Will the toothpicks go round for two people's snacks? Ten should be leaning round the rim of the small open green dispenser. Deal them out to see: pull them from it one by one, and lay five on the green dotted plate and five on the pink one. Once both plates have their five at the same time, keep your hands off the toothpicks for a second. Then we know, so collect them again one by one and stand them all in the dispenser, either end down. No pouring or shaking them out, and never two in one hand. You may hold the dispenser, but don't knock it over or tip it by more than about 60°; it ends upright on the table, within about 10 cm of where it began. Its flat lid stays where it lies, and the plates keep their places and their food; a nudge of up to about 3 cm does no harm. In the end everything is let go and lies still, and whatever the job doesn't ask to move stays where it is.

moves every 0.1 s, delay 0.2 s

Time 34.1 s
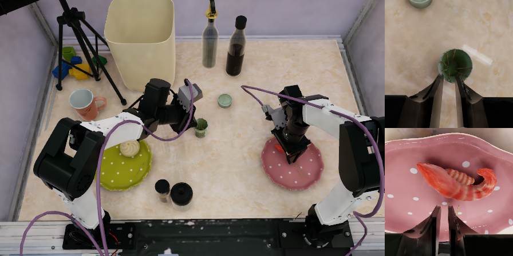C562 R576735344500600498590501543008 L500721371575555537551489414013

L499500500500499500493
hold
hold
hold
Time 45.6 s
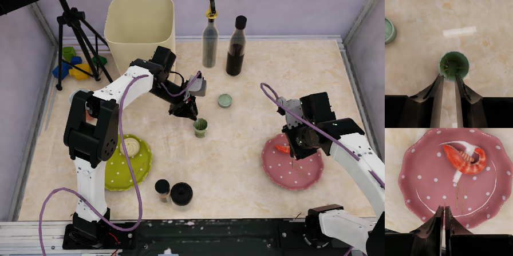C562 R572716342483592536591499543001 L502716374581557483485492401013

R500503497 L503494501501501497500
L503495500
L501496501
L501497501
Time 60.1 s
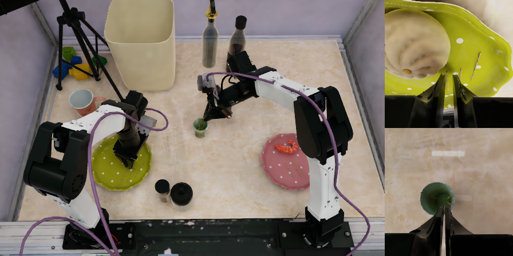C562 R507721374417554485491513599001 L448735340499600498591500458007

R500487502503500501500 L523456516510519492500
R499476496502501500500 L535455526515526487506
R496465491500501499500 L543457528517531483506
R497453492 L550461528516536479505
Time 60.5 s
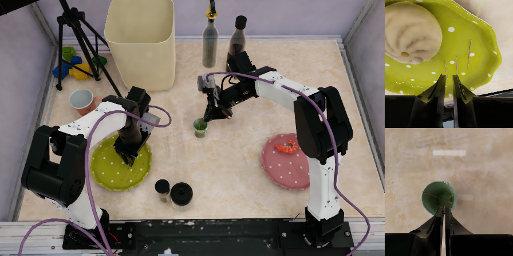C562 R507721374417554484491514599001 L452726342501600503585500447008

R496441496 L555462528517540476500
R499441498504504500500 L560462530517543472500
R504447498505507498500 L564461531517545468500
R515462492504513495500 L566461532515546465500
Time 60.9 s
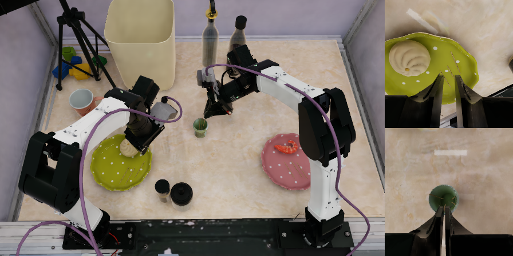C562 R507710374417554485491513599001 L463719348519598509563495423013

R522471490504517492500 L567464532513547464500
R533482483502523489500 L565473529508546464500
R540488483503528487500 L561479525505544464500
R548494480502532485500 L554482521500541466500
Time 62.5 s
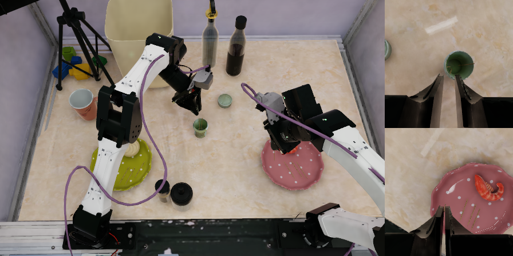C562 R559710342472589536581502558001 L504716376570559459460485410013

R522520491498514496500 L506495498499500493500
R514512497500509497500 L507490500500500492500
R509506500502507498500 L507489501500500492500
R506502503503505499500 L507489501500499492500
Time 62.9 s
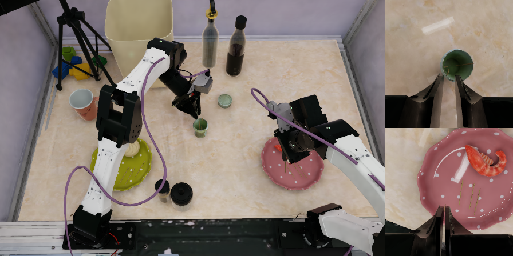C562 R566717338480592533588502548001 L504719376569559458459483410013

R505501504503505499500 L507488500500499492500
R505501504503505499500 L507489500500499492500
R505501504503505499500 L506489500500500493500
R504501504503504499500 L505489501501500494500
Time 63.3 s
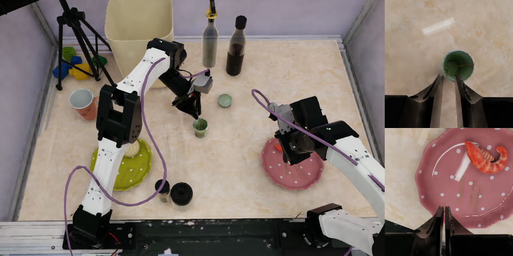C562 R566717338480592533588502547001 L504719375570557458459484410013

R502500504503503499500 L503490501501500496500
R500499504 L501492502
R500499503 L500493502
L499494501
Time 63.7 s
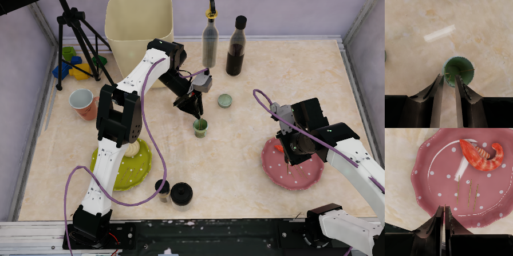C562 R568717338483592535590500543001 L506718375573553457458485410013

L499495500
L499497499
L499497500
L499497500
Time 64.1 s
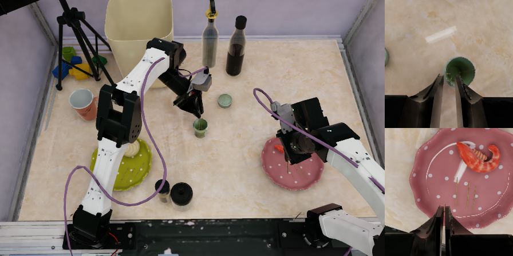C562 R568717339483592536590500543001 L506717376573553458458486410013

L499498500
hold
hold
hold
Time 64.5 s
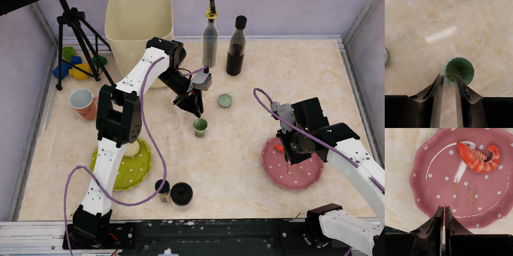C562 R568717339483592536590500543001 L506716376573553458458486410013

R501506497494500498500 L498502500
R503512494488500495500 L498504499
R504519492479500490500 L497506499499500501500
R504521492472500487500 L496509499
R501520498472500486500 L497511499498500502500
R498520502473500487500 L497514499497500502500
R495523507482500491500 L497515499497500502500
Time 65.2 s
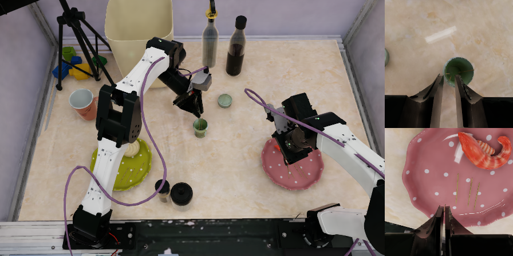C562 R568724338492599514590501543001 L506716376573553458458486410013

R494527511491500495500 L497516498497500503500
R496527506495500497500 L497517499496500503500
R498524501496500498500 L497518498496500503500
R499519496496499498514 L497518498496500503500
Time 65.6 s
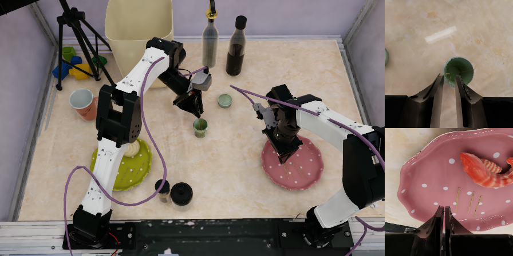C562 R567730342498600501590501543001 L506716376573553458458486410013

R500514493496499498508 L497518499496500503500
R501509493496499498507 L497518499496500503500
R500504495497499498500 L497518499496500503500
R500503496497499498500 L497517499496500502500
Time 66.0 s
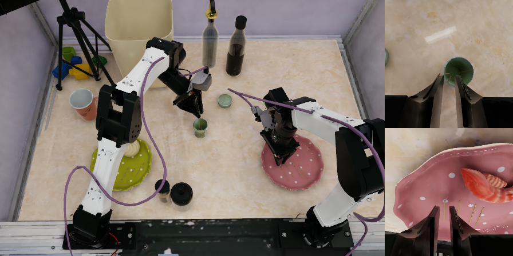C562 R567734342499600500590501543008 L506716375573553458458486410013

R500503495497499498500 L497515499497500502500
R500503495497499498500 L498510499
R500503495497499498500 L499504499
R501501496 L499502499
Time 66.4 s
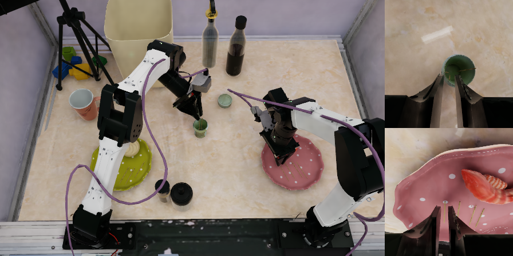C562 R567735342499600500590501543008 L505720375573553456459482411013

R501500497
R501499498
R501499498
R501499498
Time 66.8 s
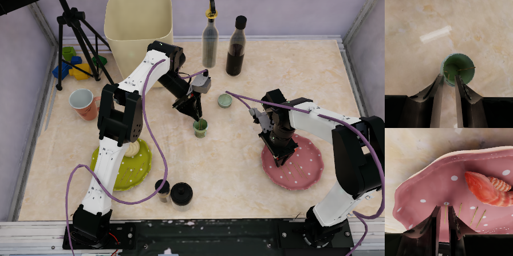C562 R566735341500600498590500544008 L505721375572553456459481411013

L501498501
L501498501
L501498501
L501497501
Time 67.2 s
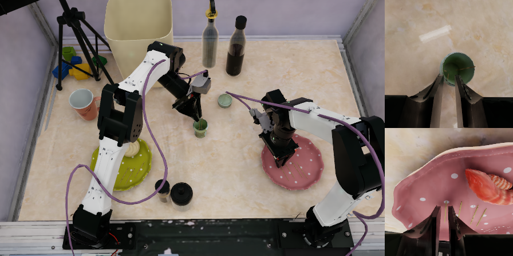C562 R567735341501600497590500544008 L504721375572553456459481411013

L501497500
L501497500
L501497500
L501497500
L501497500
L501497500
L500497500
L500497500
L500497501
L500497500
L500497500501500500487
L500497500501500500487
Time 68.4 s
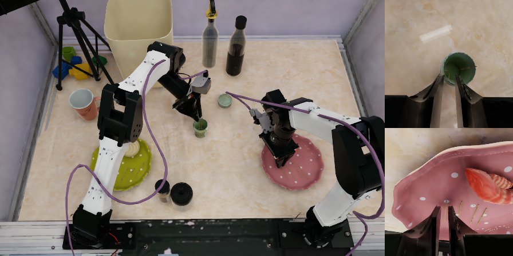C562 R567735340501600497590500544008 L505721375572553456459481411013

L500497500500500500493
hold
hold
hold
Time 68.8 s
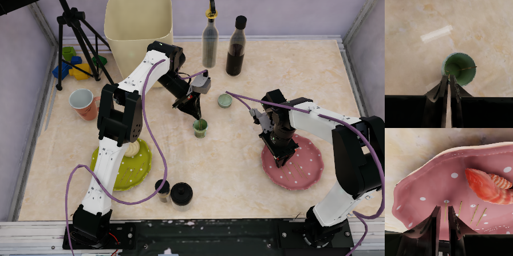C562 R567735341501600497590500544008 L505721375572553456459482411001

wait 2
R497487499500497501500
R495475498500494502500
R486465504504488505500 L500492501502500499500
R477461509508481508500 L501486502504500499500
R465461514512474512506 L501474494502500499500
R458464518513468515506 L502463487500499500500
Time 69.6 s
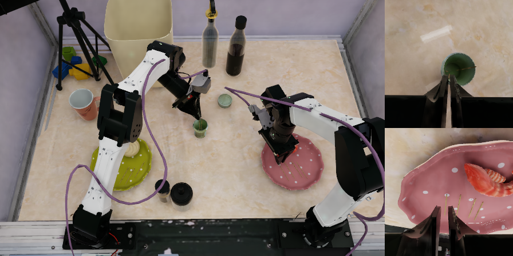C562 R564728343499600501587500549008 L505720375572553456459482411001

R451467520514464518505 L501454488
R446469521515460521500 L501451491
R441469523515457525500 L502459498500496501500
R436468525516454529500 L501469500500494502500
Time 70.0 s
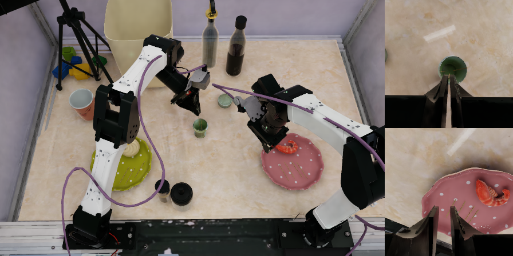C562 R552720349484598509570504572013 L504709375574554460459488409001

R434468527514453533500 L492477497500487505500
R432473526512452534500 L485483497503482506500
R434482523507453534500 L475487493505475508500
R438489521503454533500 L470489497508470508500
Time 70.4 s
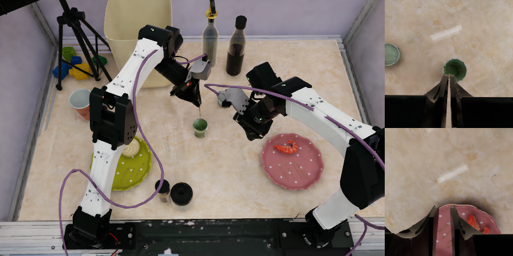C562 R536711357456590509535508593013 L503701373574557465467486407001

R444491518499458532500 L463498497507465510500
R451491514496461531500 L457506497506461512500
R459491509492465528500 L453514494503458514500
R464491505490468526500 L449517491502456515500
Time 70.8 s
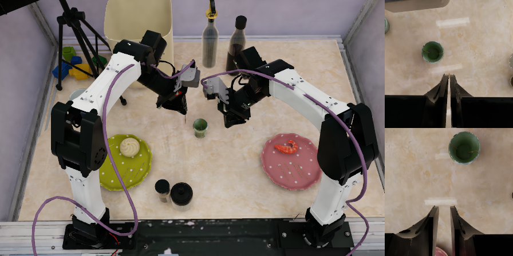C562 R519711366436576488495512599013 L490696364574566488494489401001

R469491503490474522500 L446519489501454516500
R473492501489478519500 L443522486500454516500
R480493501492485515500 L443523485498454516500
R483493504495489513500 L443525484496454515500
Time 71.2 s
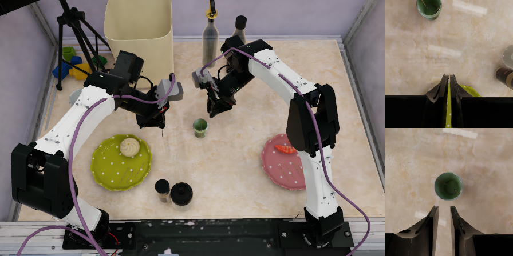C562 R508712374430563466466513593013 L474699353561577516533492406001

R490501499496494510500 L446525487496456514500
R492507499498497508500 L448526487495458513500
R496511494496499506500 L453528489495462511500
R497513493496499505500 L456531490495465510500
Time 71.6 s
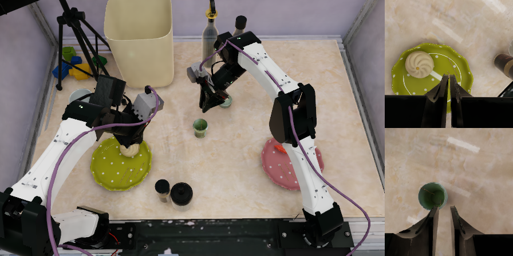C562 R504713378429558460458511590013 L458703345540585533567497426001

R496505495497499506500 L462534490494470508500
R496499496498499506500 L467535492494475507500
R496497496498499506500 L476531495496481505500
R496496496498500506500 L484526498497486503500
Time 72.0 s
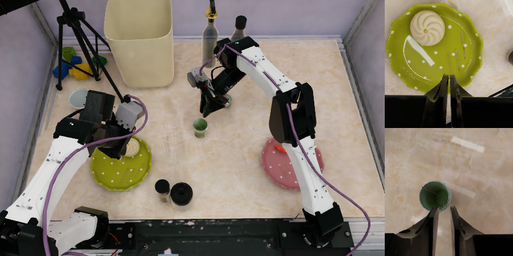C562 R505717376430558458458514590013 L447710339523590537585500448001

R496497496498500506500 L491518503500491502500
R496496496498500506500 L495511508502494501500
R495494497498500506500 L497508510502496500500
R495492497498500506500 L498508510502496500500
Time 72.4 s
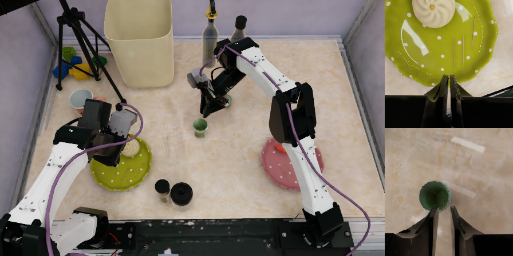C562 R505718376430558458458514590013 L443715336517592535589500455001

R496493497499500506500 L498508509502496500500
R497494498499500505500 L500508509502497500500
R499495499 L499507508502497500500
R499492502 L499505507
